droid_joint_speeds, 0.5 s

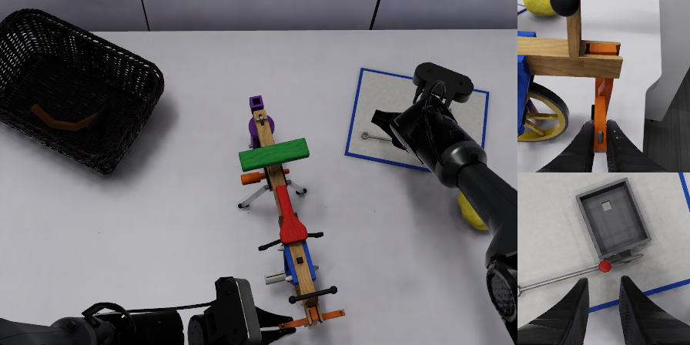R joints 20 121 -84 -27 45 60, 468 -230 69, 39 -25 -89, -45 -89 5, 20. L joints -38 102 -21 45 -54 -9, 179 -16 80, 20 -87 -45, -97 -23 3, 8. Camera 28 14 931, 40 0 -92, 1 -100 0

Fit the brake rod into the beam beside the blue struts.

[0.00, 0.00, 0.00, 0.00, 0.00, 0.00, 0.80, 0.01, 0.00, 0.01, 0.01, -0.01, 0.00, 0.81]
